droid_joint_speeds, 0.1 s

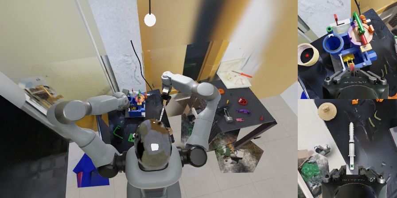R joints -139 -67 80 73 26 34 -69, 506 -149 68, -20 8 -98, 37 93 0, 27. L joints 93 68 -49 -120 -160 24 -14, 449 128 179, 35 -14 -93, -37 -93 1, 8. Camera -173 16 1247, 54 -3 -84, -8 -100 -2

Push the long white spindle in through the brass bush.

[0.00, 0.00, 0.00, 0.00, 0.00, 0.00, 0.00, 0.75, 0.24, 0.01, -0.25, 0.04, -0.56, -0.23, -0.56, 1.00]
